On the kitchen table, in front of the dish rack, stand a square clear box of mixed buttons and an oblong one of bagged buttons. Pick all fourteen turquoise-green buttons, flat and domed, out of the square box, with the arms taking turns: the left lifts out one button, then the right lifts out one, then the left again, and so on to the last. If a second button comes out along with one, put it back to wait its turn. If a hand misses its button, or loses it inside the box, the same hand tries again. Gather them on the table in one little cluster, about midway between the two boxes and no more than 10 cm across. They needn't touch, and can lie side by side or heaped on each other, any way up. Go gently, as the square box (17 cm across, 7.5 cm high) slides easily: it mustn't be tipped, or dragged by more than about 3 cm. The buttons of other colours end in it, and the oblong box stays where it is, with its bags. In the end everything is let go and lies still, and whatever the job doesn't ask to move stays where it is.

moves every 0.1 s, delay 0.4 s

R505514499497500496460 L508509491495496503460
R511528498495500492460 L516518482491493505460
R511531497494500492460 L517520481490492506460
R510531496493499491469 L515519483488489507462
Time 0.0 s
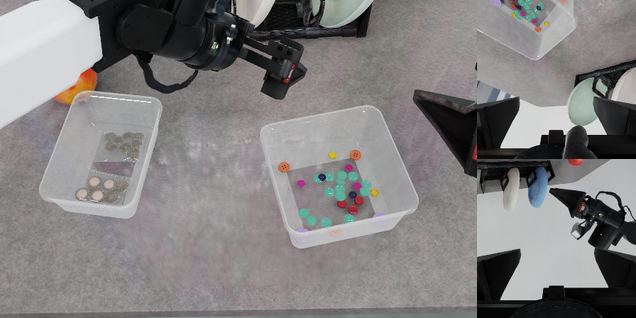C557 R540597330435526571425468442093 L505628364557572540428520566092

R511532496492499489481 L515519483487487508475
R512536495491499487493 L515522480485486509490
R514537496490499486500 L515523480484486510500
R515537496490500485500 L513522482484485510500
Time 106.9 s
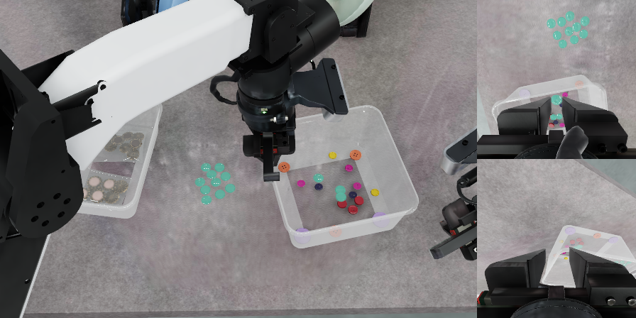C557 R556654325477587543412501452029 L503658348506600498500502600014

L469513503500486500490
L474521503500488500490
L479525503501488500490
L489531503501492500490
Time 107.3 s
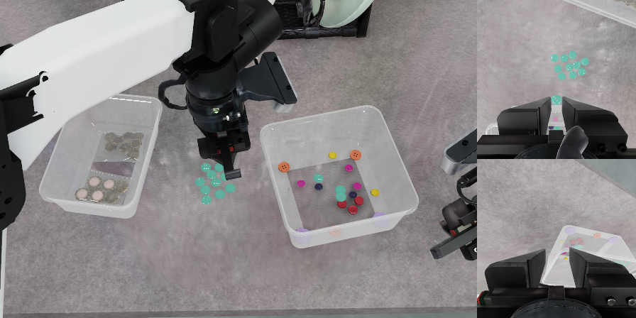C557 R556654325477587543412501452029 L491659349505600497483503599014

L495533504502495499490
L498530504502497499490
R491501507498500499493 L499522503
R482501515495501498493 L501515503
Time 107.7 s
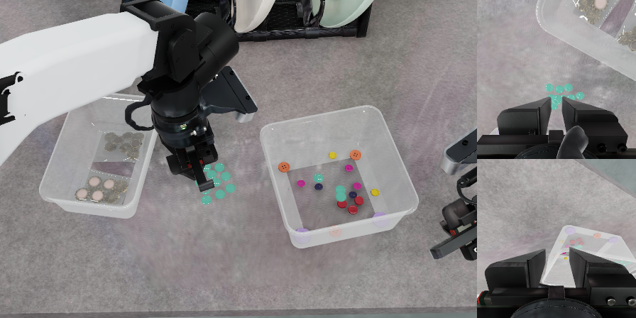C557 R556654325477587543412501452029 L479668349504600496467505594014

R476499523494503496500 L501508502501499500514
R474498527494505495500 L500504502
R473499527492506494500 L499487500
R473500526491506494500 L498473500501499500492
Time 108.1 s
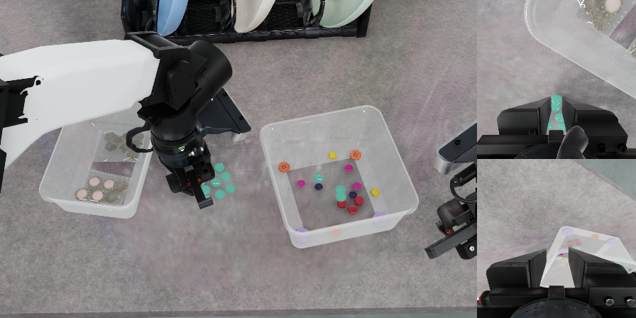C557 R553655326477589540413500450026 L478678349505600497464504593014

R473501525490506493500 L498464499501499500491
R485501514493504495500 L498476499501499500495
R489502510495503496500 L493478492502498497512
R487502512493503495500 L489473487504497493512
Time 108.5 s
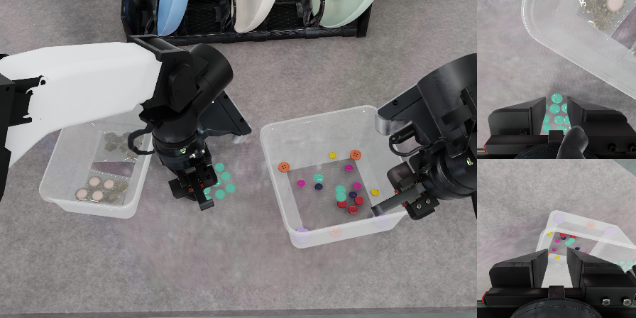C557 R542655336484594530412500452024 L478678349505600497464505593024

R483504515493503495500 L488466487506497490507
R482509516492504493500 L485473483507496488500
R479513518490504492500 L482480479508496487500
R481522517490504493500 L481486477508496486500
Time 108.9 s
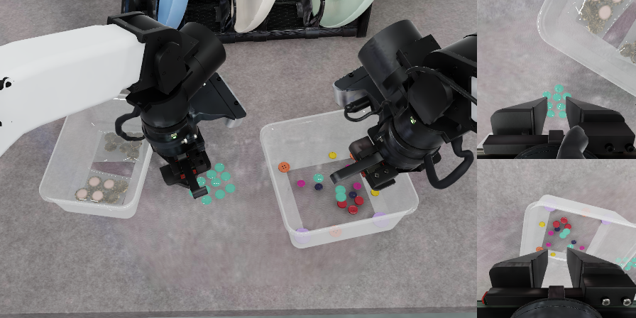C557 R535656342490597521411500455024 L476668348508600499463504593025

R486525513491504494500 L483490480508496487500
R489524509493503494500 L485493483507497489500
R492518506495502496500 L490494488506498492500
R496516503497501497500 L492496490505498493500
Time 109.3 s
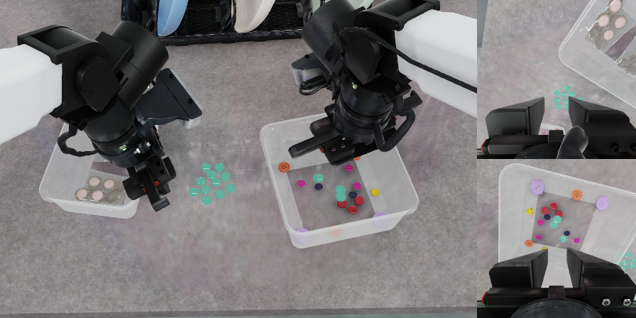C557 R526660350497599511409501458024 L469658340522597508459502591029

R499515502 L493497491504499494500
R498514501 L494497493504499495500
R499512500 L496497495503500496500
R500511499 L497497496503500497500
